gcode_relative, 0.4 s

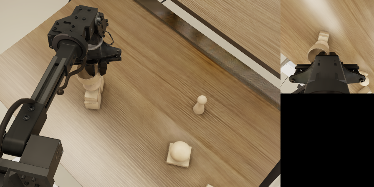R 291 166 116, -1 0 -100, 75 -66 0, 9. Camera 85 -139 748, 32 29 -90, 67 -74 0

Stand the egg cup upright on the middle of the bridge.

G91 G1 X-2.6 Y2.0 Z-1.9 A0.0 B0.0 C0.0 S2.7
